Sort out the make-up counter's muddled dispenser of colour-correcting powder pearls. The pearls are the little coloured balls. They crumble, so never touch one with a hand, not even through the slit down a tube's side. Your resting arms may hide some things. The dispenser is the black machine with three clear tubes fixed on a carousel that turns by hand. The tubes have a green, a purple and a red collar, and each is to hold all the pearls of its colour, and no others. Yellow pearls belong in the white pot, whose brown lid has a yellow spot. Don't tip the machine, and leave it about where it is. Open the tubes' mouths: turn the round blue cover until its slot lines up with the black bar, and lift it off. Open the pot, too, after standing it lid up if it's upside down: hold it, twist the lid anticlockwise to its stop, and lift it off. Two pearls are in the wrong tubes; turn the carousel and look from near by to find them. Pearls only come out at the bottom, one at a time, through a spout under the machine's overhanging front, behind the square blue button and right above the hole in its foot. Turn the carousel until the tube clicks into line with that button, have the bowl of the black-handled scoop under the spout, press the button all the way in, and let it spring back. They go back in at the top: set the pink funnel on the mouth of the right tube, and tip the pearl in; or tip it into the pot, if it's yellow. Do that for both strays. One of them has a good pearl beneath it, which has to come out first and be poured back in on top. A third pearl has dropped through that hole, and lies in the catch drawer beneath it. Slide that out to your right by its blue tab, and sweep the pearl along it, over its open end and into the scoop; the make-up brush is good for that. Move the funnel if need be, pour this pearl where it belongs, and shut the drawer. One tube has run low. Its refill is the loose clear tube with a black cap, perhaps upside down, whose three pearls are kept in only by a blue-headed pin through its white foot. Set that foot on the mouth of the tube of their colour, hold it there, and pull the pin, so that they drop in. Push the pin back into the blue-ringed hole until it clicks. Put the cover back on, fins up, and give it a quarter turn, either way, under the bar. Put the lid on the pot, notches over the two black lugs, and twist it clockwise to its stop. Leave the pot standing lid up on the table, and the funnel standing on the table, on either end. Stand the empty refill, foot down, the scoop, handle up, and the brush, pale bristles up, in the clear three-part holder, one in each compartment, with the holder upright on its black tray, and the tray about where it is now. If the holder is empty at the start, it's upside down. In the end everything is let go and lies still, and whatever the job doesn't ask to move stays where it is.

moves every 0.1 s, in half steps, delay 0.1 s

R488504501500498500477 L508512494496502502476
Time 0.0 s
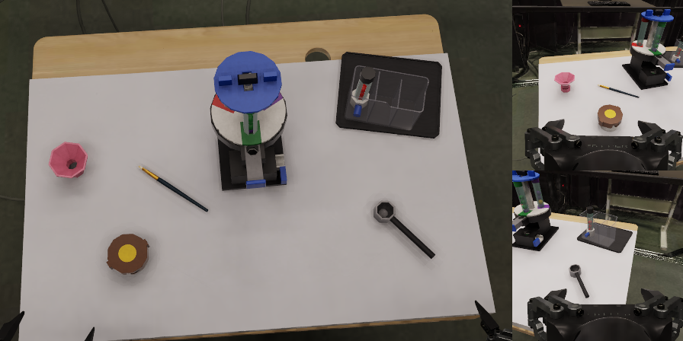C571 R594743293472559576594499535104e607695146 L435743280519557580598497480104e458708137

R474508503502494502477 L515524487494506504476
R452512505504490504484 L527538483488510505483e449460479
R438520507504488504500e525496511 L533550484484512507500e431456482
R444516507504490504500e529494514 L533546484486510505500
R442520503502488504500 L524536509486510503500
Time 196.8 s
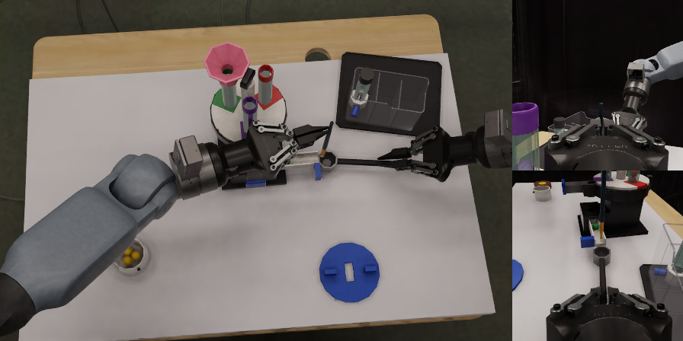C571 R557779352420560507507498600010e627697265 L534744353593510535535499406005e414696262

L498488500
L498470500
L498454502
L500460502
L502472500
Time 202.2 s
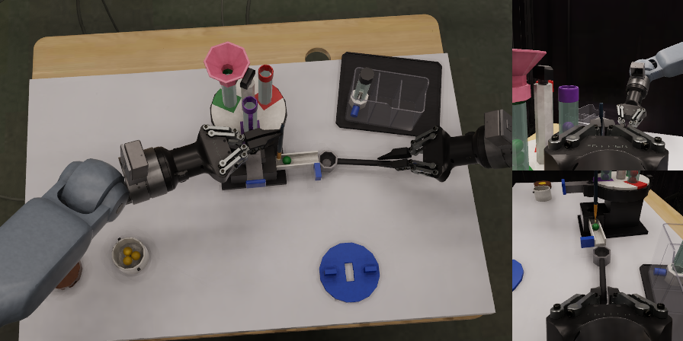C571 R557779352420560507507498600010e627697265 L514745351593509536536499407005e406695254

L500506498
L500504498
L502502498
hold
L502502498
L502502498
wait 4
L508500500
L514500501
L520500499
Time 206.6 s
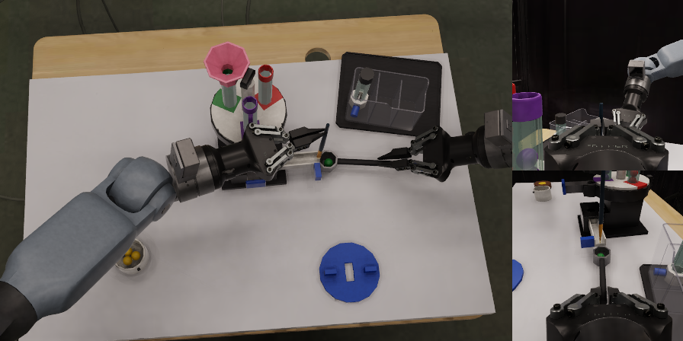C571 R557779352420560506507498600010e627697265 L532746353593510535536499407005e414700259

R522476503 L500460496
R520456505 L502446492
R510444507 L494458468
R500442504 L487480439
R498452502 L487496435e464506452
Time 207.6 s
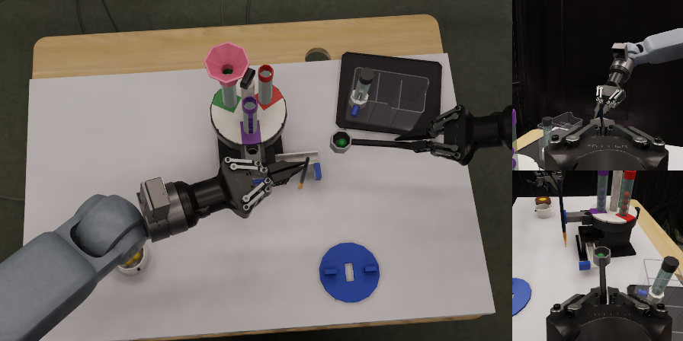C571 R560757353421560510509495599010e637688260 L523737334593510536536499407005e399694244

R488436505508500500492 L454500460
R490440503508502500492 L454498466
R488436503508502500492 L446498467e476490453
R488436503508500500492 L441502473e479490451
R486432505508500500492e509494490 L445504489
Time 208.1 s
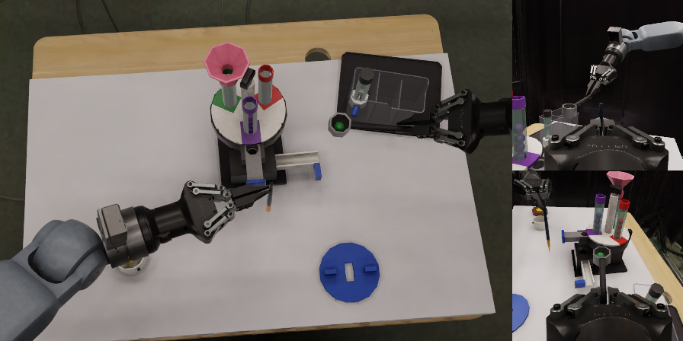C571 R557742354421560515510488599010e641683257 L509738325593510536536499407005e392690233

R488430503508502498492e509494488 L444504505
R490442501508502500492 L449508513
R490444501508500500492 L454512532
R490434503506502498492 L459512548
R490436505508502500492 L465510550
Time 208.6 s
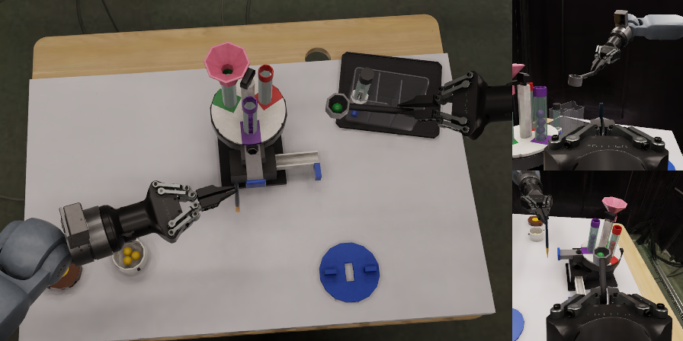C571 R555726355422559520511482598010e643681255 L496739328593510535535499406005e390689230

R486438505508500500492 L474510537e512518509
R484438505508502498492 L483508527e510518505
R486446505508502500492 L489506515
R476456509508500500492e494506508 L494504506
R463454514508502498492e487510517
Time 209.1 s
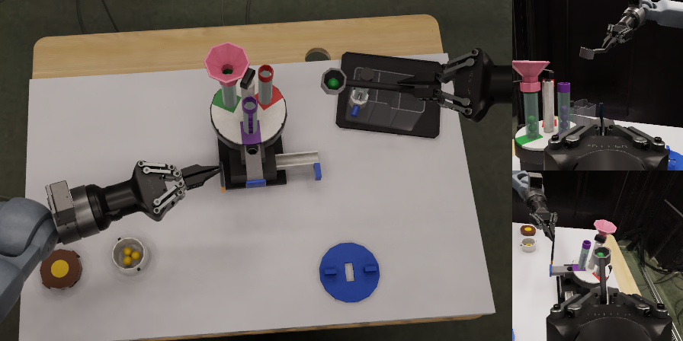C571 R552711357423558525513475596010e644678255 L491741335593510535536499407005e393692233

R443456519510502499492
R437468523512502499492
R457484512508500500492
R459496512506500500492
R445500523506502498492
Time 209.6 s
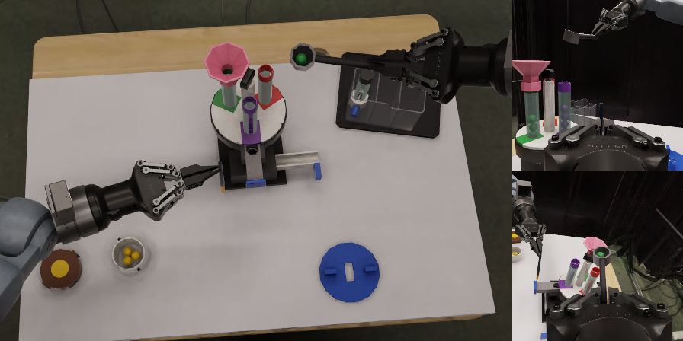C571 R540704361424556531514467593010e640680261 L491741335593510535536499407005e393692233

R443500517504500500492
R447502517506500500492
R445508525508502498492
R449508517506500498492
R461514516504502500492
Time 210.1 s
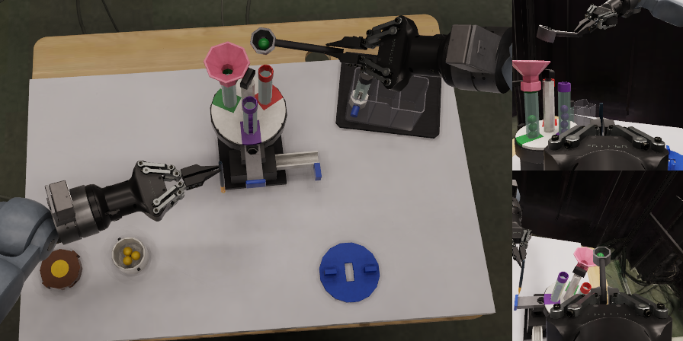C571 R525704367424555535515462591010e633684268 L491741335593510535536499407005e393692233

R471518516504502500492e477522513
R471524511504500498492
R478518509
R484512507
R488512505502502500492
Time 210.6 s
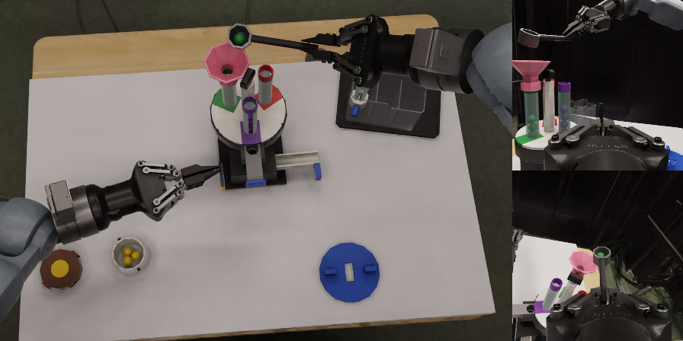C571 R518708370425554538515458590010e628687271 L491741335593510535536499407005e393692233

R492512506
R490512501
R490510503
R492510506
R492510506502500498492
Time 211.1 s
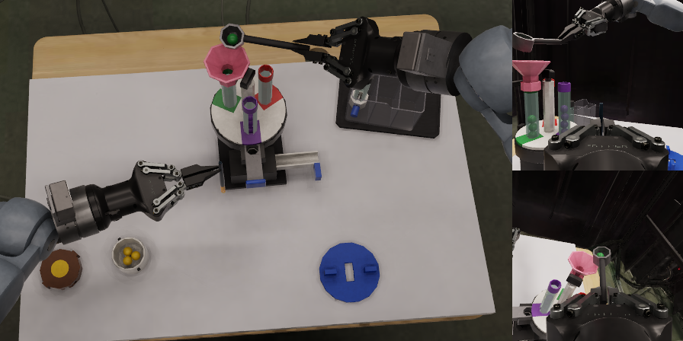C571 R515710371425553539516458589010e626689272 L491741335593510535536499407005e393692233

R492508504
R496506502
hold
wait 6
R500500498508500498492
R500500498516500497492
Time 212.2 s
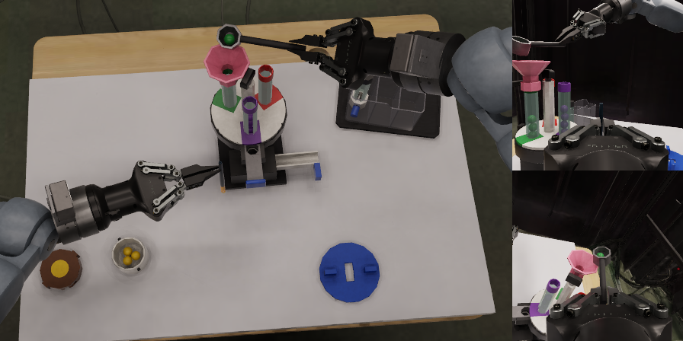C571 R514711372425553540516455588010e626689272 L491741335593510535536499407005e393692233

R498502492526500495492
R497500490534500494492
R495502484536498492492
R495502484536498492492
R495504484536500492492
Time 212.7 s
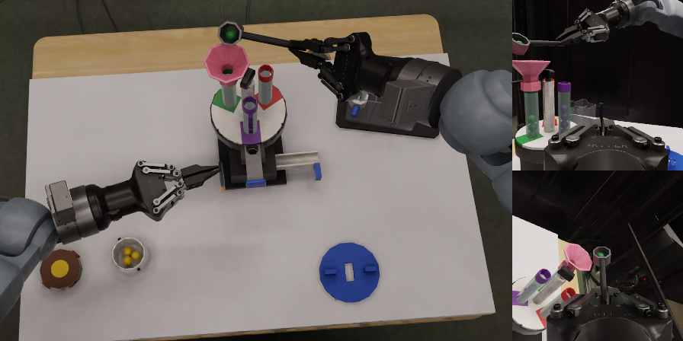C571 R514711372429543555513431571010e630692266 L491741335593510535536499407005e393692233

R495506484536500492492
R493506484534498494492
R495508486534498494492e506522470
R497510488536498492492e503524472
R497510488534500494492
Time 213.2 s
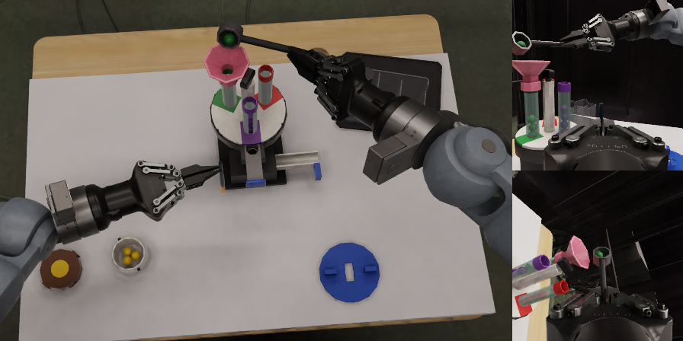C571 R514711370431526568507410542010e633695259 L491741335593510535536499407005e393692233

R497508488534500494492
R499512488534498494492
R500512492534500494492
R502516494534502492492
R500514494536500494492
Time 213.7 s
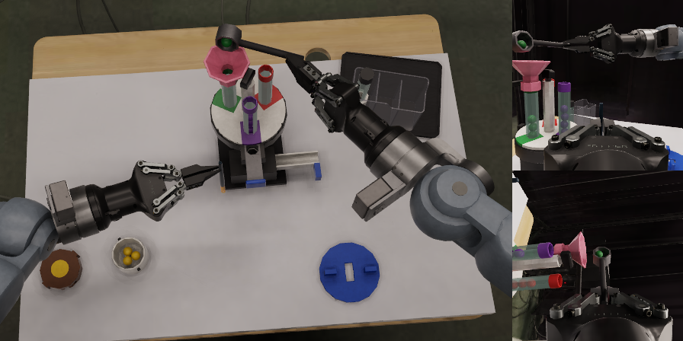C571 R513712368432505573501400509010e633700254 L491741335593510535536499407005e393692233

R502512496536500494492
R502516498534502492492
R502514498534502492492e480528493
R504514498526500493492e482524493
R508512502518502497492
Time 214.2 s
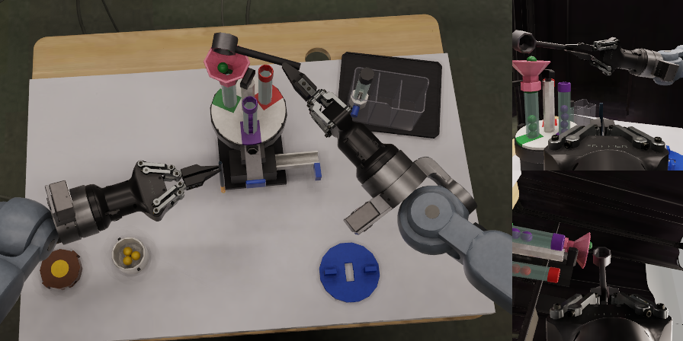C571 R512714365431485571495403475010e630705253 L491741335593510535536499407005e393692233

R506502504510502499492
R502502504
hold
hold
hold
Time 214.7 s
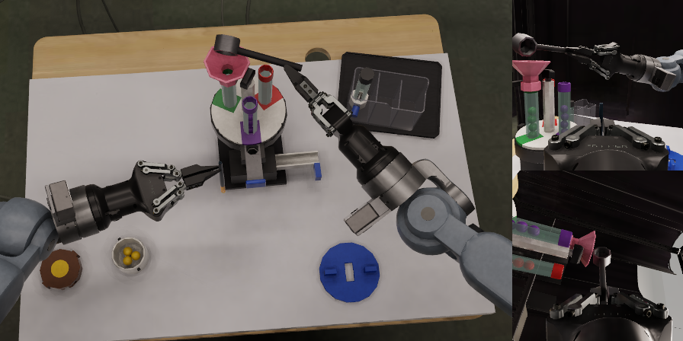C571 R513715366431481570494405469010e629706253 L491741335593510535536499407005e393692233

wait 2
R502496502494500502492
R502494502486500503492
R502482502474500507492
R500476502468500508492
R498470500468498508492
R498472500466498506492
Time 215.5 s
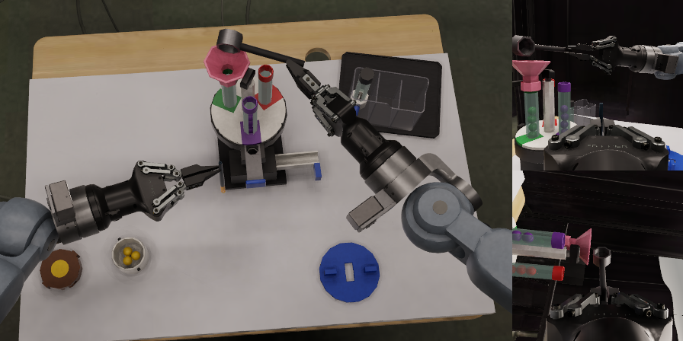C571 R514714367432495573497400491010e631703253 L491741335593510535536499407005e393692233

R502470504472498503492
R502468502480494501492
R510472505488490497492
R518470509494488492492
R525470513503486486492
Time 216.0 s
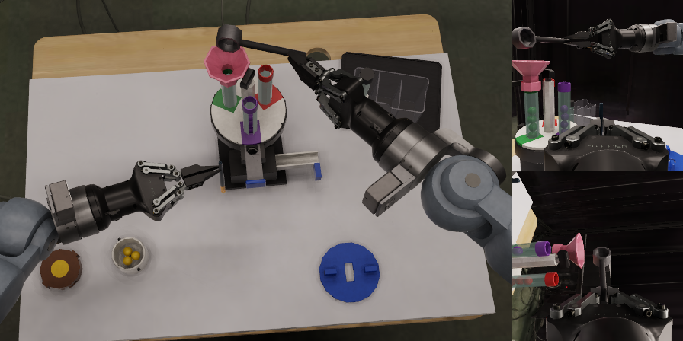C571 R514709368428511569496401512010e635697254 L491741335593510535536499407005e393692233

R531468514513482483492e516472505
R535474514517480479492e514474505
R537476516517480479492
R539486516519480479492
R541498514519480479492
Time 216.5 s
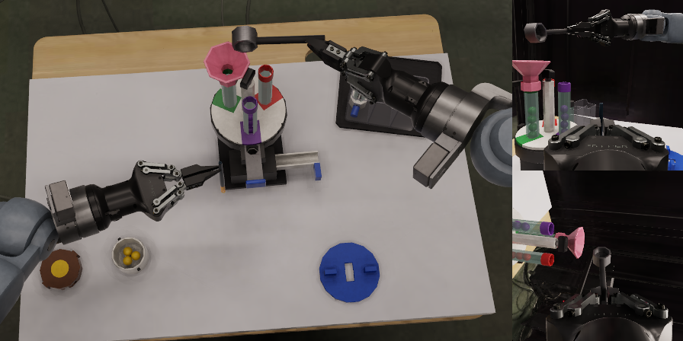C571 R521703369419517556478403497010e638690257 L491741335593510535536499407005e393692233

R541516512517478477492
R543518512517478477492
R543520512517480479492
R542520510517480479492
R540520508517480479492
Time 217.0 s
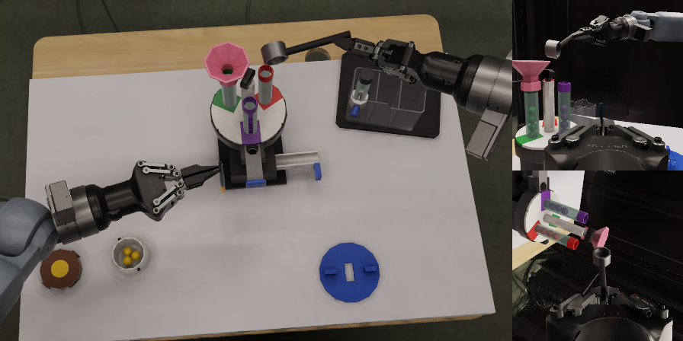C571 R530706371413527541461412474010e639684260 L491741335593510535536499407005e393692233

R540518510517480479492e501458526
R540520508517478479492e499450528
R546520510517478477492
R543520512515480479492
R540518510517480479492
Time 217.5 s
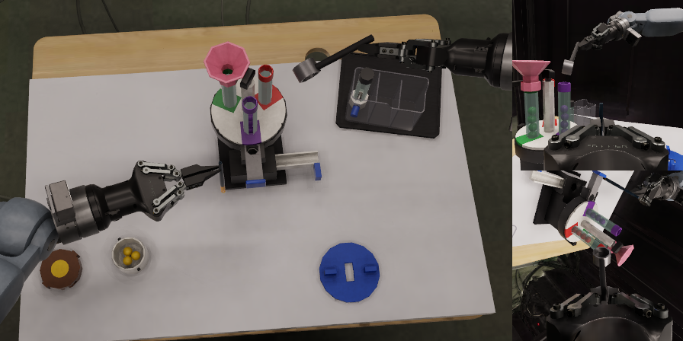C571 R540712372412539527452427450010e637675266 L491741335593510535536499407005e393692233

R542518508517478479492
R540518508517478479492e488452529
R539518512517480479492e487448527
R542518510517480477492
R542518510519478479492
